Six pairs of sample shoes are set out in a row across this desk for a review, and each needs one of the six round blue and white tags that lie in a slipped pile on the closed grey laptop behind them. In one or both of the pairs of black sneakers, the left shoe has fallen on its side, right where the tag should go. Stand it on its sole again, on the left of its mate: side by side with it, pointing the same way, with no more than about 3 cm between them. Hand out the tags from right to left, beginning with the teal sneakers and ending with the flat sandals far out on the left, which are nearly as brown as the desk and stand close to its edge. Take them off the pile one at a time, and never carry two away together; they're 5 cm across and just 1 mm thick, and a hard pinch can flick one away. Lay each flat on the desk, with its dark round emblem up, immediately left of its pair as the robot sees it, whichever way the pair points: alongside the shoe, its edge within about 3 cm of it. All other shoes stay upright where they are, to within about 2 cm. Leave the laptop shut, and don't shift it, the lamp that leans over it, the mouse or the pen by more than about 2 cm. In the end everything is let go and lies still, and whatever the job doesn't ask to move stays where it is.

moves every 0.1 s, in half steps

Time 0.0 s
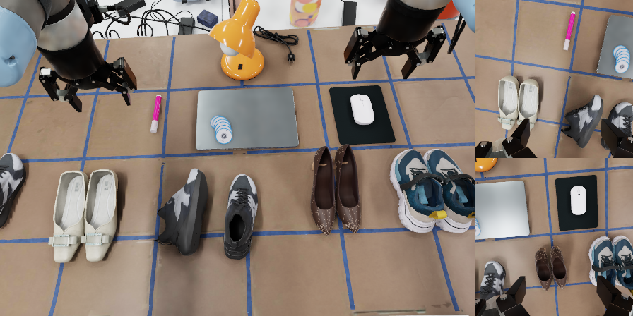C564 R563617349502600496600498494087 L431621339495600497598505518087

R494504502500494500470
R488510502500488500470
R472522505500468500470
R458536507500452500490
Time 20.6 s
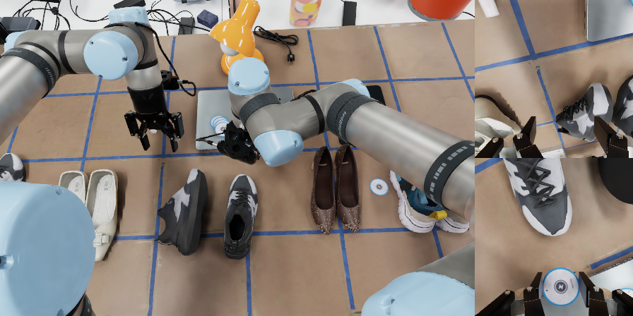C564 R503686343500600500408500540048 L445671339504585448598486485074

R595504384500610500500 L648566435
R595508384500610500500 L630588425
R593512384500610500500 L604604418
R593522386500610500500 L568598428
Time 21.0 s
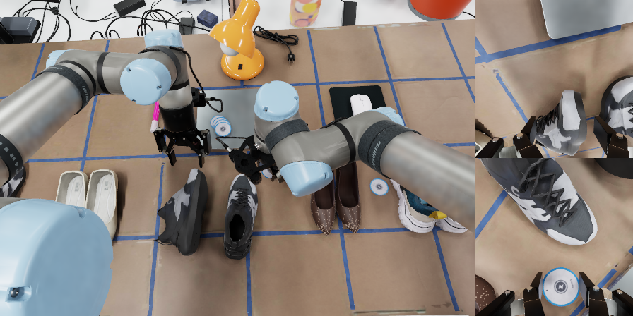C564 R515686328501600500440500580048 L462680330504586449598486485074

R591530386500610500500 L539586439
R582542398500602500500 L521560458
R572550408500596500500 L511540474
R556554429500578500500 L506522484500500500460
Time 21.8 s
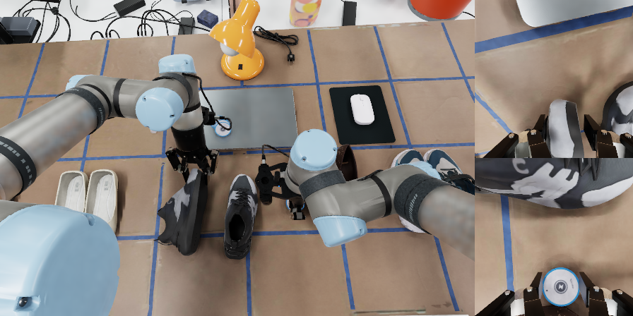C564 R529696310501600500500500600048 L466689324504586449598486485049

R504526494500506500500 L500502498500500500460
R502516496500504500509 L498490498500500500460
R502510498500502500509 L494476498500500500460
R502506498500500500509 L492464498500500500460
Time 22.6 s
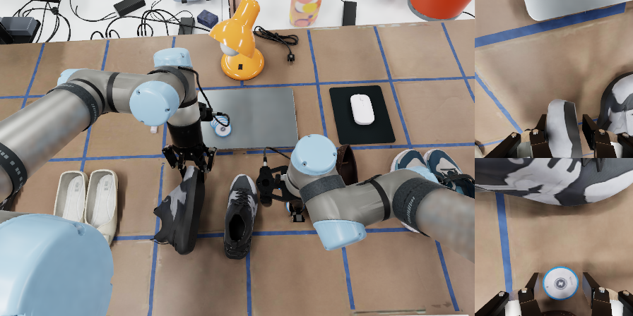C564 R530699310501600500502500600057 L465684324504586449598486485048

L498490500
L498496500
hold
hold
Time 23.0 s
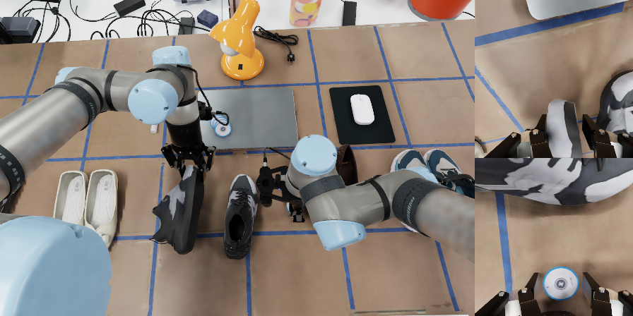C564 R530699310501600500502500600057 L465683324504586449598486485048

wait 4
R500486500 L502502500500500506490
R500472500 L502502502502500514490
R504442500 L504506506505500536490
R506416502 L506508508509500554490
R526392501 L508510512512502574490
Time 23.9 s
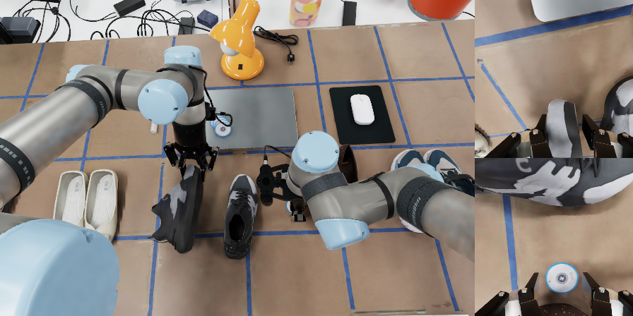C564 R530695309501600500502500600057 L465683325497586450599495485048

R546378497 L510510514514502590490
R584362490 L512510516516502600490
R616350483 L514510518518502604490
R645344475 L514508520519502606490
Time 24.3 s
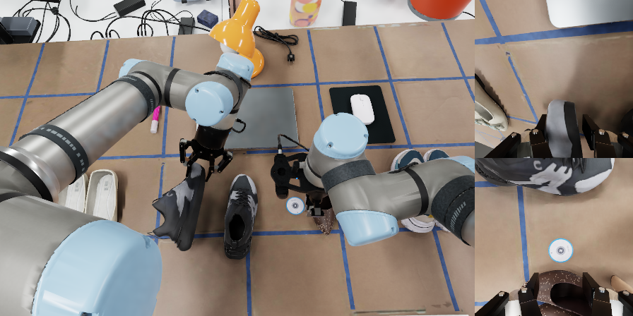C564 R539678308501600500502500600057 L465685326459580455591538485048

R663342470 L514508520519502608490
R659354470 L514508518520504600490
R651366470 L514510516518504590490
R621394475 L512518512512504568490
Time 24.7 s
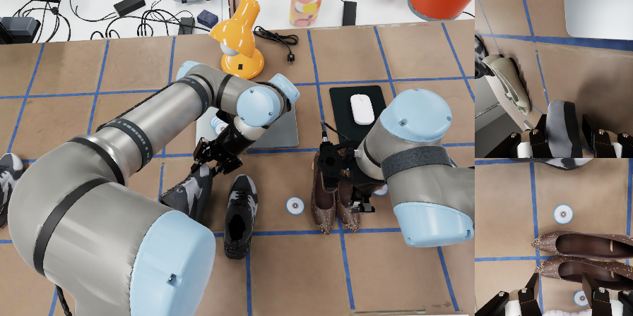C564 R558661305501600500502500600057 L467685329429559461567573489048

R593418478 L508526508509502548490
R560446485 L506522506505502528490
R536466491 L504518502504502516490
R518482496 L502512500502500508516
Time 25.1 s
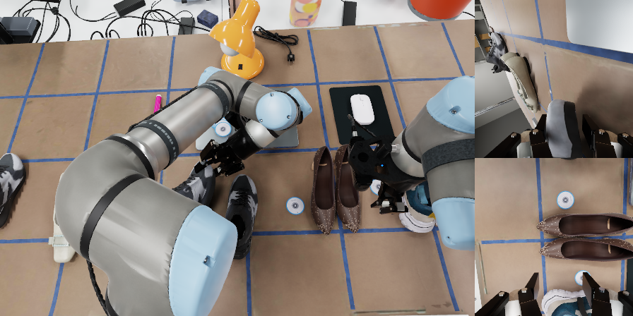C564 R566653303501600500502500600057 L467688330421548463555583491048

R510490498 L502506500500500504517
R504494500 L500504498500500502517
L500504498500500500516
L500502498500500500516
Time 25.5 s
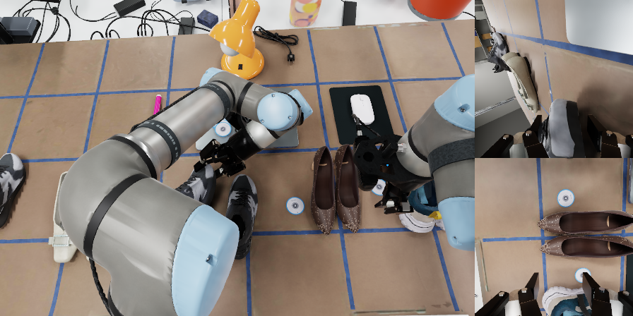C564 R568652303501600500502500600057 L467688330420548463554584491062

hold
R496500502
R496500502
hold
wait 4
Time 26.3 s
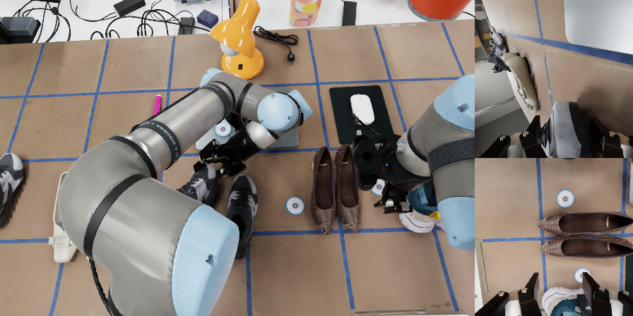C564 R567652303500600500502500600057 L467688329420548463554584491064

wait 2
L510494506
L522488511
L542476519
L557468527
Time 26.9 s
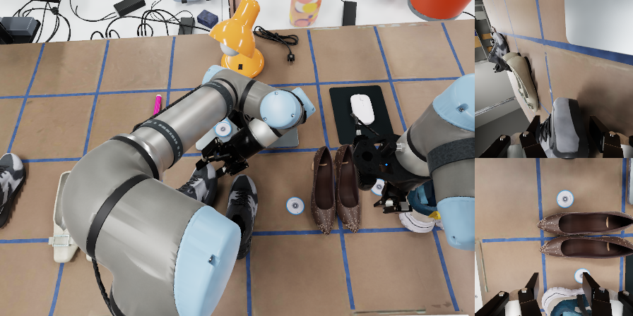C564 R567652303500600500502500600057 L470686330420548463554584491064

L560462519504488504493
L556456511510478508493
L550446493522454515493
L547436477534436521490
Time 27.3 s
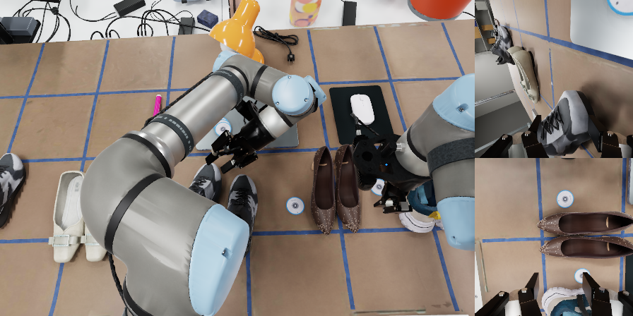C564 R567652303500600500502500600057 L477681332422547458552585500059

L543422469543416527500
L539410465551402531500
L533400471555394533500
L528392481557388533500
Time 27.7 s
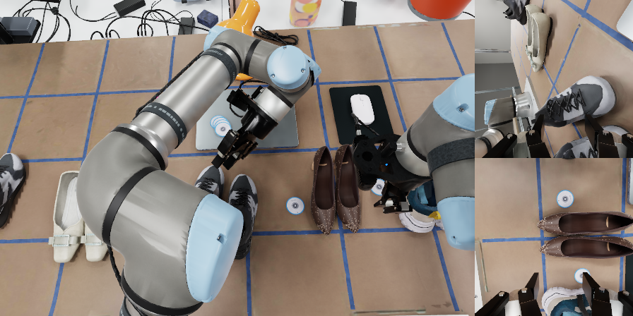C564 R567652303500600500502500600057 L481671327436549441535587534054

L516388504559386535500
L505390524559384535500
L491410552559384535500
L478430574559382535500
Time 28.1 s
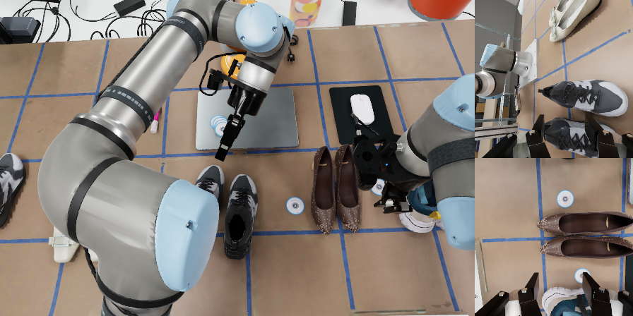C564 R567652303500600500502500600057 L483658329460558429498577564054

L474464593559382533500
L471490605559382533500
L473520607559384533500
L477542607559384535500
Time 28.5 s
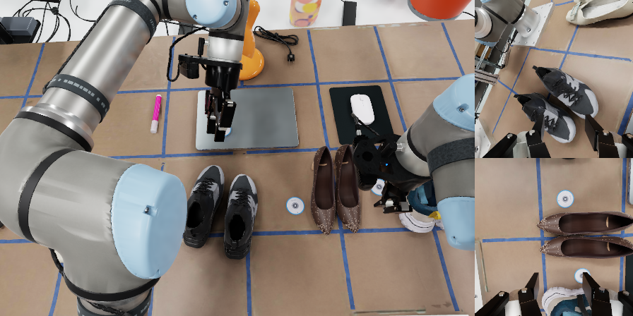C564 R567652303500600500502500600057 L480656341485572433455556570054

L484562602559384535500
L490576598559384535500
L498586590559384533500
L504594582561384533500
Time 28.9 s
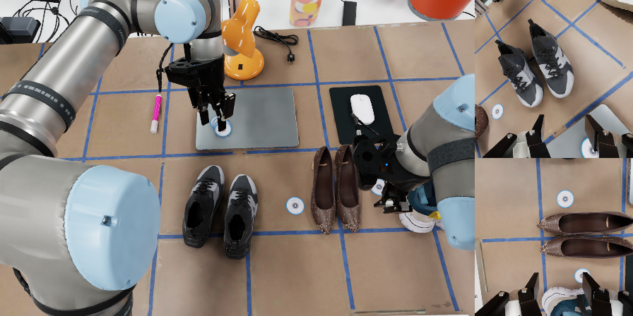C564 R567652303500600500502500600057 L479665353502587450418530549054

L510598574561384533500
L514602566561382533500
L517602558559386531500
L519602552557388531500
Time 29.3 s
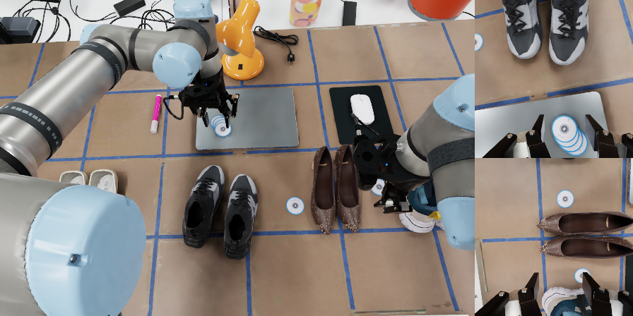C564 R567652303500600500502500600057 L480676360506596473402511515054

L519592542549404527500
L517582534541420523500
L511570524530444515500
L508562514520464508500
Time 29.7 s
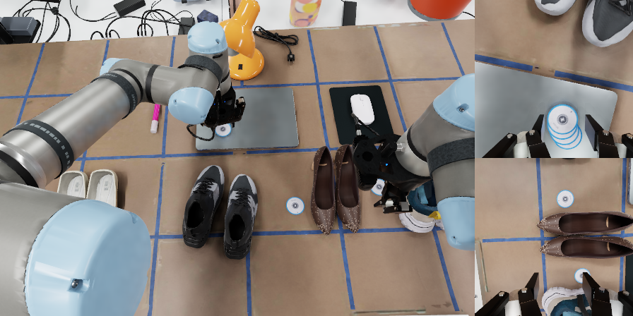C564 R567652303500600500502500600057 L483687366501600496403500475054

L502548508510480504500
L500534504506490502500
L500522502
L498514500
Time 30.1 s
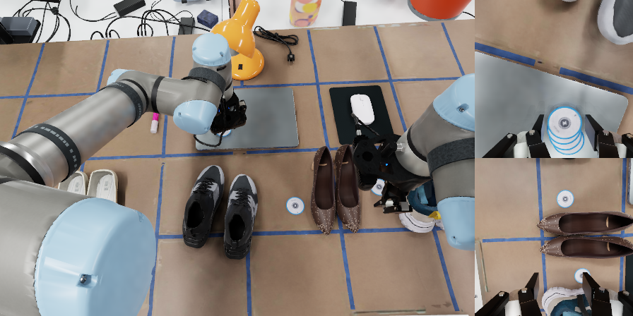C564 R567652303500600500502500600057 L483691367500600500405500469054

L498510500
L498508500
L498506500
L498506500
L498506500
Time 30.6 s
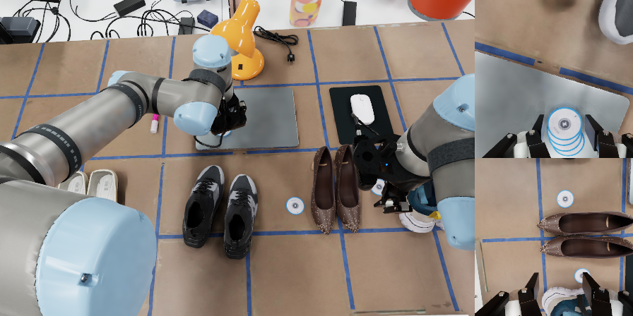C564 R567652303500600500502500600057 L483692367500600500405500469054

hold
hold
hold
hold
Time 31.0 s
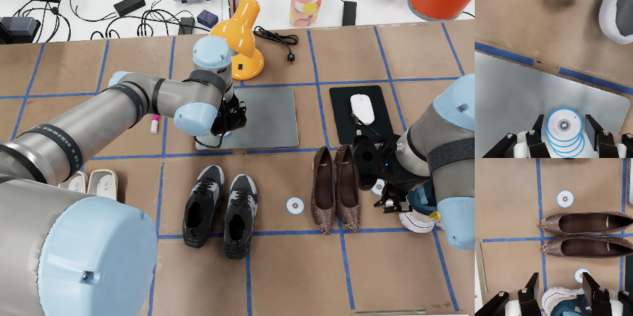C564 R567652303500600500502500600057 L483693366500600500405500469054

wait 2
L500502500500512500500
L498506500500522500500
L498512500500522500500
L498518500500516500500
L500514500500510500500
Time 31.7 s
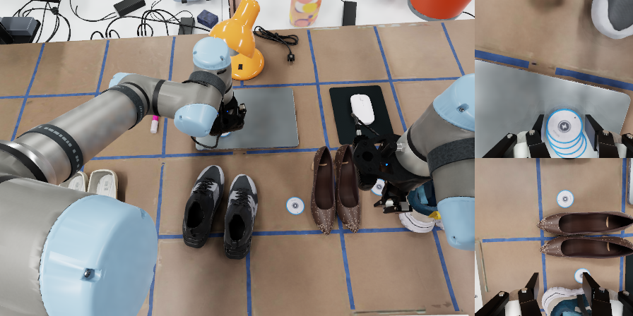C564 R567652303500600500502500600057 L483694367500600500403500477054

L500510500
L500506500
L500502500
hold
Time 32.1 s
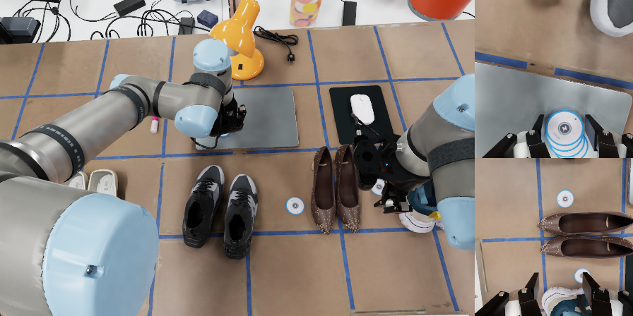C564 R567652303500600500502500600057 L483695367500600500402500478054

L500498500
L500498500500500500493
L502498500500500500493
L500498500500500500493
hold
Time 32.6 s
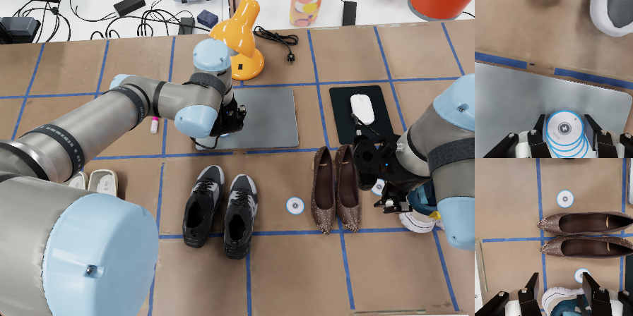C564 R567652303500600500502500600057 L483695367500600500402500478051

hold
hold
L500490500
L500482500
L494462496
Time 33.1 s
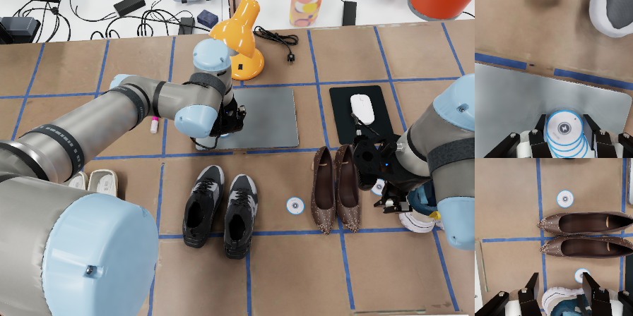C564 R567652303500600500502500600057 L482695366500600500402500478049

L488442496
L486440496
L484444494
L488458496
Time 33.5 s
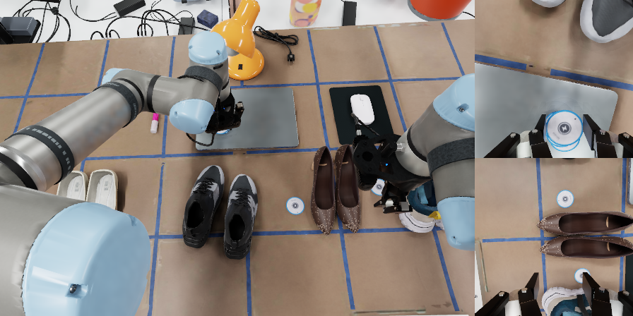C564 R567652303500600500502500600057 L481689366500600500402500478049

L492472498
L496484498
L498490500
L500494500
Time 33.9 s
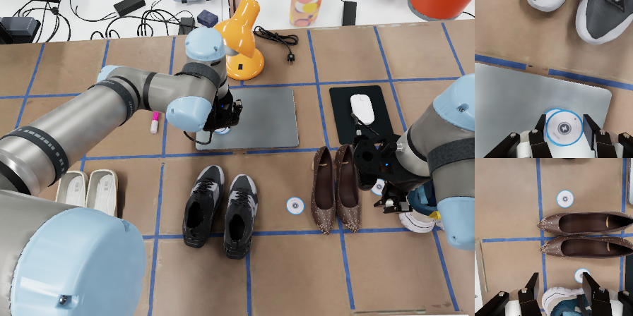C564 R567652303500600500502500600057 L480686365500600500402500478049

L500496500
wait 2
L494498496500508500500
L490498490500514500500
L475498473500536500500
L461496459500556500500
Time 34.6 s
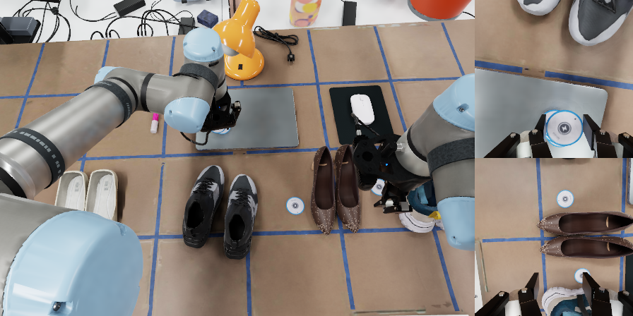C564 R567652303500600500502500600057 L479686364500600500401500485049

L445494437500582500500
L432492422500602500500
L426492408500616500500
L420492400500624500500
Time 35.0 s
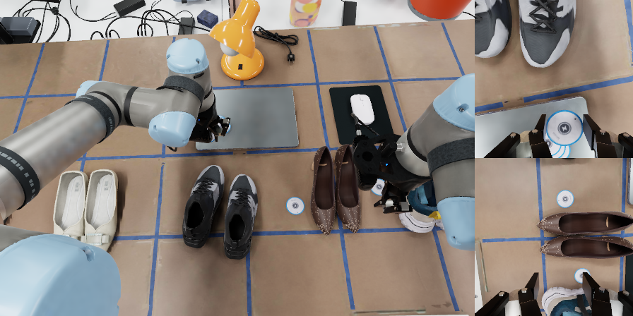C564 R567652303500600500502500600057 L471685355500600500403500524049

L420494396500628500500
L421498392500630500500
L423504390500632500500
L425508388500632500500
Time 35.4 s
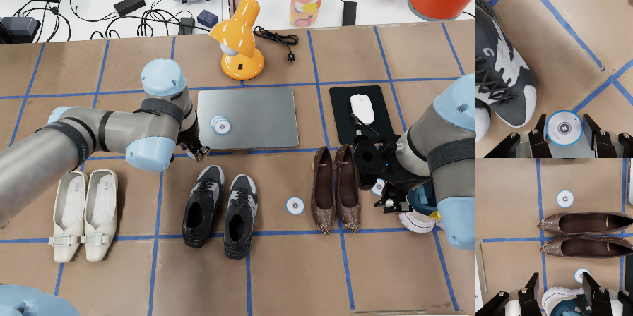C564 R567652303500600500502500600057 L461684342500600500429500571049

L431520388500632500500
L437530386500632500500
L450546395500628500500
L462558403500622498500
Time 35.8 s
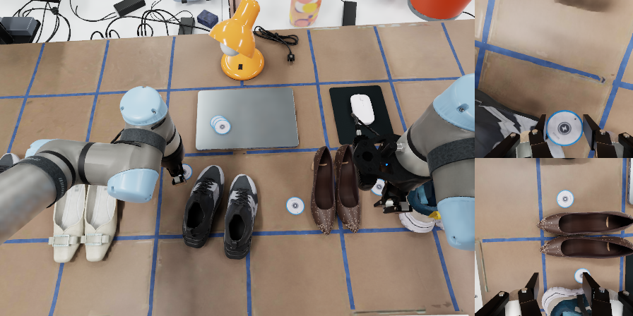C564 R567652303500600500502500600057 L454687330500600500471500596049

L476562421500602498500
L487564440500584498500
L493558460500558500500
L499554476500536500500
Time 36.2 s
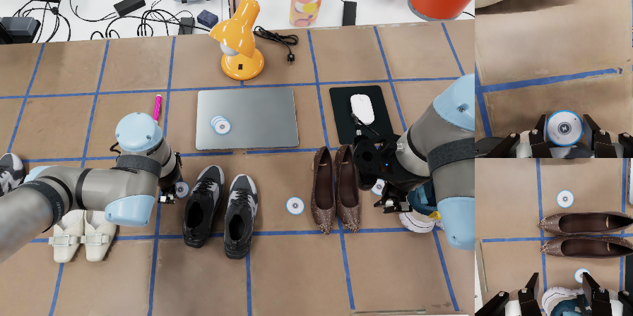C564 R567652303500600500502500600057 L451694321500600500512499599049

L498542486500520500500
L500528494500510500500
L500518498500504500508
L500510498500502500508
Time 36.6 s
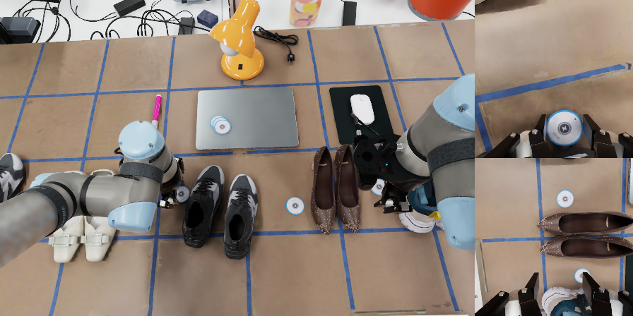C564 R567652303500600500502500600057 L451699320500600501520499598049

L500506500500502500508
L502504500500500500508
L502504500498500500506
hold
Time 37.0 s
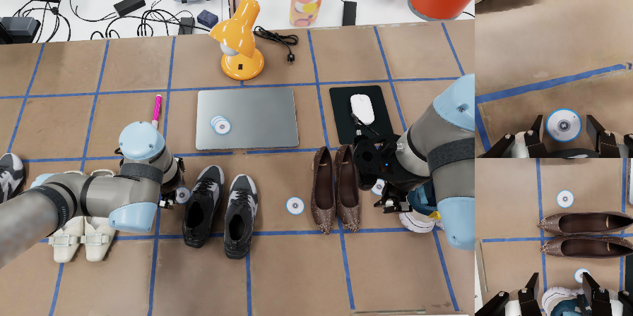C564 R567652303500600500502500600057 L451699320500600501520499598057

hold
hold
hold
hold
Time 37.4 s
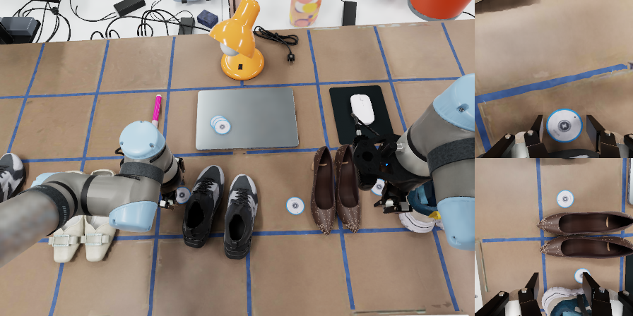C564 R567652303500600500502500600057 L451699320500600500520500598057

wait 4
L498488500
L498476500
L500450500502498500500
L500426504502494500500
L506422510502478500500
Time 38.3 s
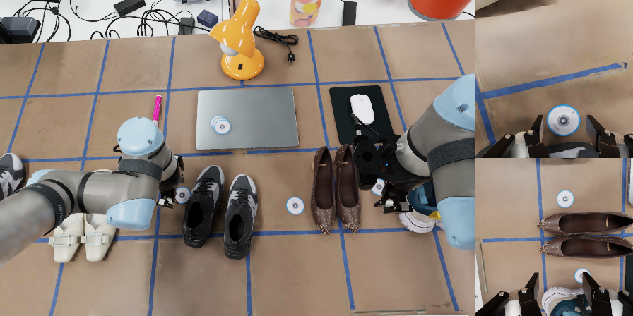C564 R567652303500600500502500600057 L451696320500600500520500598057

L510424518500464500500
L521426535500438500500
L531428551500418500500
L542434569500400500500
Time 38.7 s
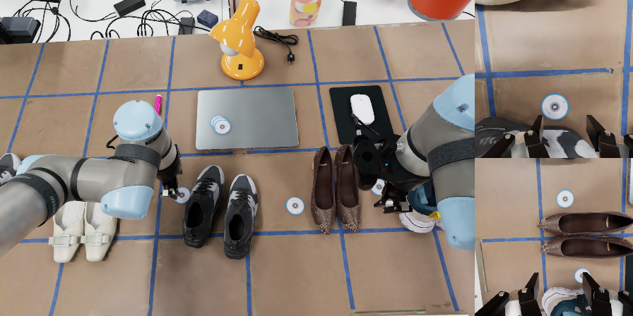C564 R567652303500600500502500600057 L453687323500600500502500600057

L552440581500388500500
L558452591500382500500
L562462597500378500500
L564472602500376502500
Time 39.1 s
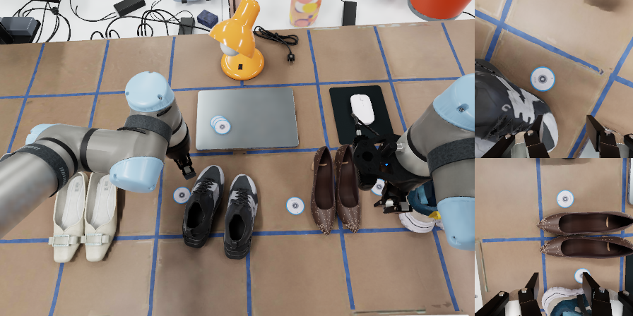C564 R567652303500600500502500600057 L459680333501600500456500590057

L566482604500374502500
L566490604500374502500
L566498604500374500500
L566508604500374500500
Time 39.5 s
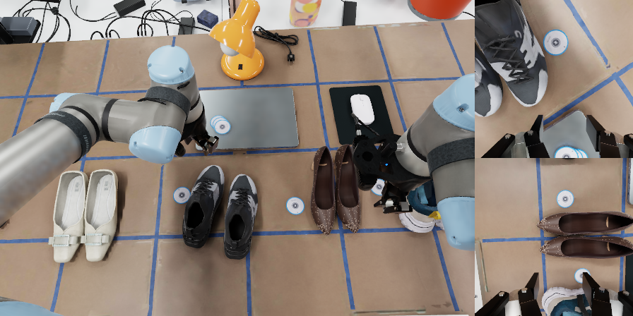C564 R567652303500600500502500600057 L468678347500600500413500550057

L566514606500374500500
L566524604500374500500
L564532602500374500500
L558542593500380500500
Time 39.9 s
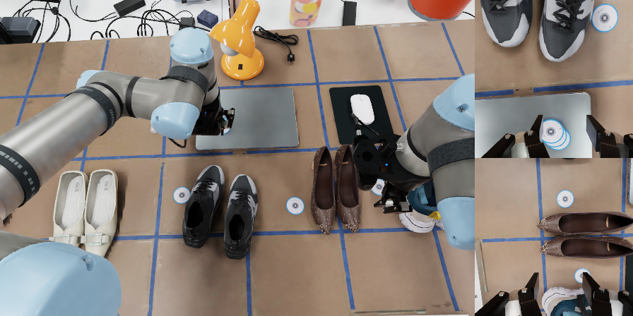C564 R567652303500600500502500600057 L476680359500600500400500499057

L550550583500388500500
L538554565500408500500
L529556549500426500500
L517556530500450500500
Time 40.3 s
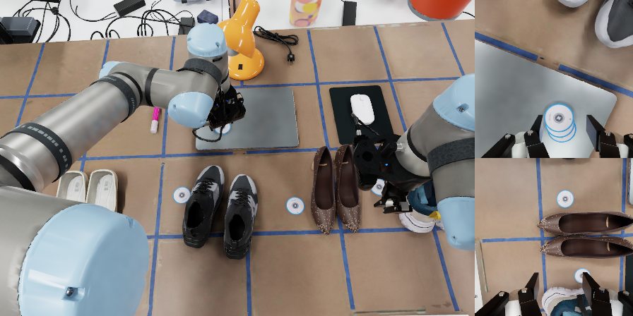C564 R567652303500600500502500600057 L482687368500600500409500459057

L510552518500468500500
L504540510500482502500
L502526506500492502500
L500514504
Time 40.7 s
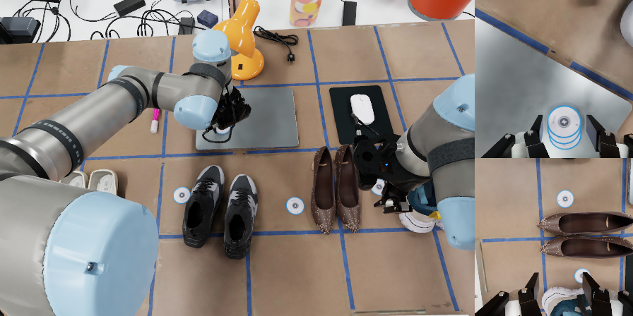C564 R567652303500600500502500600057 L483692369500600500413500450057

L500508502
hold
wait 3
L498506500
L498512498
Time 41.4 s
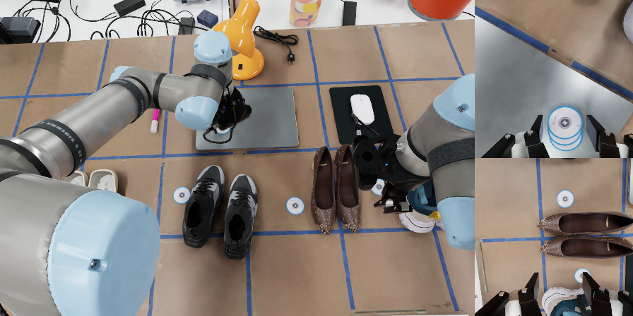C564 R567652303500600500502500600057 L483693370499600500413499450057

L500518496
L500522496
L500518496
L500512496
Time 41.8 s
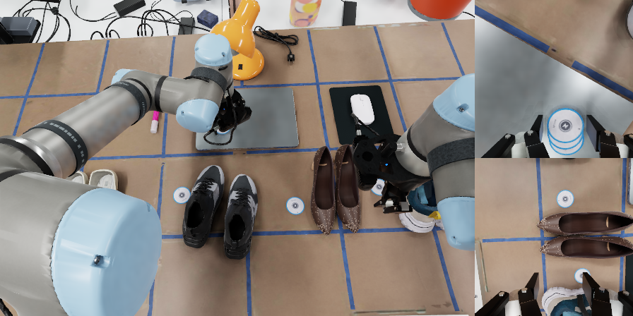C564 R567652303500600500502500600057 L483695369499600500413499450057

L498506498
hold
hold
L498500498
L500500498500500500490
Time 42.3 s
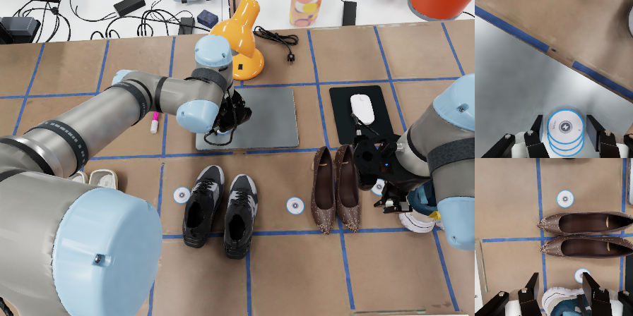C564 R567652303500600500502500600057 L483695369499600500413499450057

L500500498500500500490
L500500498500500500490
hold
L500500498500500500494
